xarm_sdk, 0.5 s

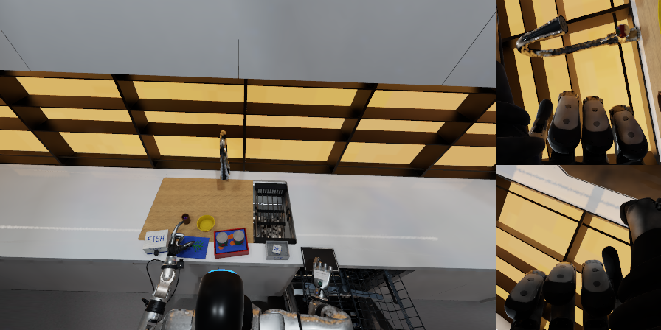R 233 -376 57, 71 -29 -64, -66 5 -75, 31, tips -6 -73 142, -5 -119 144, 3 -82 91, 19 -84 92, 32 -91 85. L 321 194 150, 53 -81 23, 81 57 15, 82, tips -13 51 139, -15 155 138, 6 89 85, 19 95 84, 32 100 78. Camera -66 -42 963, 71 -1 -71, 1 -100 3
right.set_servo_cartesian([233.2, -376.5, 56.6, -130.6, -8.8, -104.7])
right.set_gripper_position(331)
right.move_thumb(-6.4, -73.0, 142.2)
right.move_index(-5.5, -119.2, 143.7)
right.move_middle(3.4, -82.5, 91.3)
right.move_ring(18.7, -84.1, 91.8)
right.move_little(31.9, -91.1, 84.5)
left.set_servo_cartesian([320.6, 194.5, 150.4, 33.4, 73.8, -22.3])
left.set_gripper_position(850)
left.move_thumb(-13.2, 51.1, 139.0)
left.move_index(-14.8, 155.2, 138.0)
left.move_middle(5.9, 88.8, 85.3)
left.move_ring(18.9, 95.1, 84.4)
left.move_little(32.4, 100.2, 78.4)

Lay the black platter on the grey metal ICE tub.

right.set_servo_cartesian([202.8, -374.4, 24.1, -117.6, -2.4, -105.4])
right.set_gripper_position(308)
left.set_servo_cartesian([320.6, 194.4, 150.5, 33.5, 73.8, -22.2])
